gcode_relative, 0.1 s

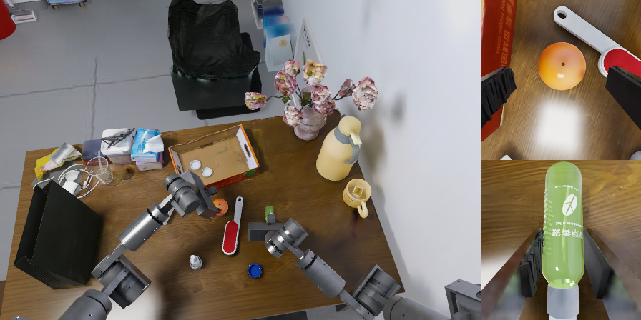R 499 -118 21, 58 -7 -81, -11 -99 0, 30. L 566 92 113, 15 -34 -93, -92 -39 0, 77. Camera 18 10 1381, 49 -2 -87, -8 -100 -2

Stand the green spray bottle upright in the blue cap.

T1 G91 G1 X0.0 Y0.0 Z0.0 A0.0 B0.0 C0.0 S20.0
T2 G91 G1 X0.0 Y0.0 Z0.0 A0.0 B0.0 C0.0 S78.3
